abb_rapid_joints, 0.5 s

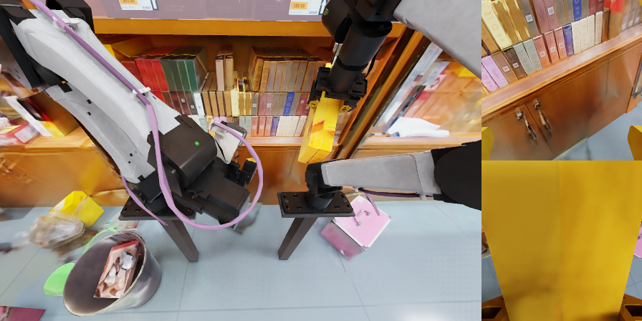R joints 13 48 69 -88 14 32, 148 -236 747, 43 -15 -89, -37 -93 -2, 50. L joints -118 73 36 -60 -74 -88, 62 12 657, 86 -43 -27, -48 -86 -16, 92. Camera -252 5 928, 73 -3 -69, -2 -100 1
T_ROB_R: MoveAbsJ [13.3,47.7,68.8,-87.5,14.1,32.0], vmax, fine, tool0;
T_ROB_R: g_MoveTo 50.1;
T_ROB_L: MoveAbsJ [-118.5,73.3,36.3,-60.0,-74.0,-87.7], vmax, fine, tool0;
T_ROB_L: g_MoveTo 91.7;

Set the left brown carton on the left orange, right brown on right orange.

T_ROB_R: MoveAbsJ [31.0,54.3,61.7,-79.8,13.3,72.8], vmax, fine, tool0;
T_ROB_R: g_MoveTo 8.9;
T_ROB_L: MoveAbsJ [-110.2,65.7,35.9,-55.0,-74.4,-76.0], vmax, fine, tool0;
T_ROB_L: g_MoveTo 93.0;
